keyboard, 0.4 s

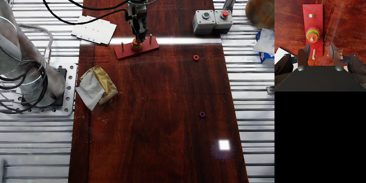R -2 727 520, 0 100 0, 29 0 -96, 44. Camera 847, 0 93 38, 100 0 0

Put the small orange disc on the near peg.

> a2 f4 w3
